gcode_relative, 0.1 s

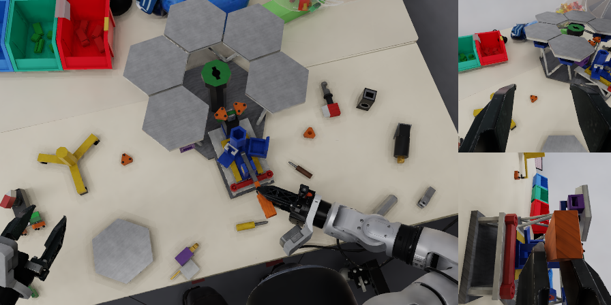R 261 -33 91, 58 81 -10, 14 3 99, 10. L 254 302 266, 82 -50 -26, -52 -85 1, 46. Camera 83 70 929, 30 -7 -95, -22 -98 0

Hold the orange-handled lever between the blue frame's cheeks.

T1 G91 G1 X0.2 Y0.0 Z-2.8 A0.0 B0.0 C0.0 S0.0
T2 G91 G1 X0.0 Y0.0 Z0.0 A0.0 B0.0 C0.0 S45.4
